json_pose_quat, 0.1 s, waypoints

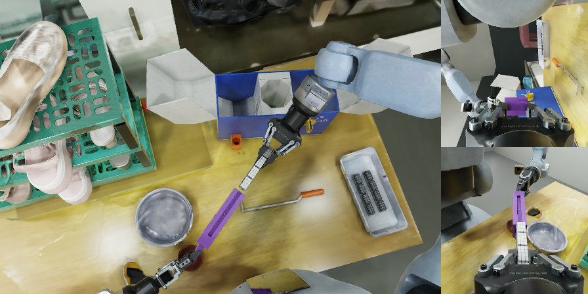R 358 -80 249, -45 67 -59, 75 64 15, 18. L 193 123 201, 35 -94 0, 13 4 -99, 30. Camera 170 71 1178, 26 -7 -96, -26 -97 0
{"right": {"position": [0.358, -0.080, 0.249], "rotation": [0.377, -0.345, -0.823, -0.247], "gripper": 0.018}, "left": {"position": [0.193, 0.123, 0.201], "rotation": [0.172, -0.077, 0.701, -0.688], "gripper": 0.030}}

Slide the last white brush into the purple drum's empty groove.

{"right": {"position": [0.342, -0.063, 0.248], "rotation": [0.374, -0.349, -0.825, -0.240], "gripper": 0.000}, "left": {"rotation": [0.172, -0.078, 0.701, -0.688], "gripper": 0.000}}
